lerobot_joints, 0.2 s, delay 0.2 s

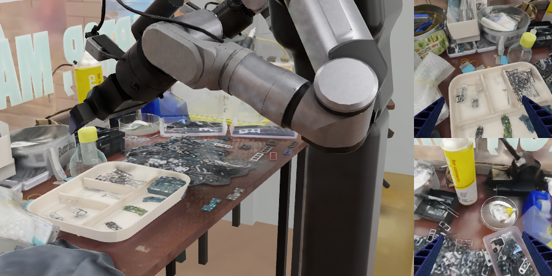R joints -11 -7 -6 -139 -14 88 -91, 437 -209 208, 80 14 -58, 15 -99 -3, 103. L joints 25 36 26 -143 57 59 96, 338 304 198, 77 -24 -58, -28 -96 4, 103. Camera -256 1139 502, 39 -87 -32, -91 -41 0
{"right_j1.pos": -10.8, "right_j2.pos": -6.5, "right_j3.pos": -5.9, "right_j4.pos": -139.1, "right_j5.pos": -14.4, "right_j6.pos": 87.6, "right_j7.pos": -91.5, "right_grip.pos": 100, "left_j1.pos": 24.9, "left_j2.pos": 35.8, "left_j3.pos": 25.6, "left_j4.pos": -143.1, "left_j5.pos": 56.5, "left_j6.pos": 59.2, "left_j7.pos": 95.6, "left_grip.pos": 100}

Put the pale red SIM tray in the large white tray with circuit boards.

{"right_j1.pos": -12.9, "right_j2.pos": -9.8, "right_j3.pos": -2.2, "right_j4.pos": -142.6, "right_j5.pos": -13.9, "right_j6.pos": 101.2, "right_j7.pos": -86.0, "right_grip.pos": 88, "left_j1.pos": 24.9, "left_j2.pos": 35.8, "left_j3.pos": 25.6, "left_j4.pos": -143.1, "left_j5.pos": 56.5, "left_j6.pos": 59.2, "left_j7.pos": 95.6, "left_grip.pos": 100}
